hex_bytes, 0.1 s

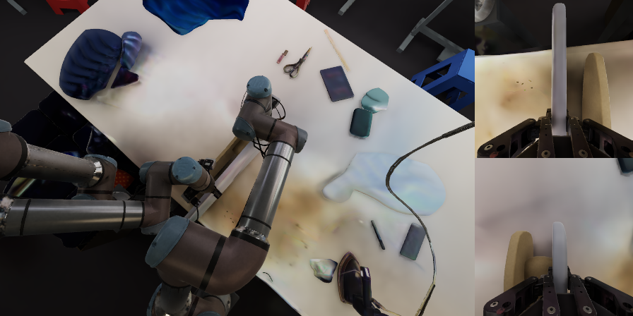R 120 843 294, 16 98 -14, 72 -22 -65, 24. L -99 868 43, 17 98 -14, -72 22 65, 24. Camera 974, 0 98 21, 100 0 0

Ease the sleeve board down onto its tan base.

7C98997B27A17D38A5FED8358327788658328A9FF8
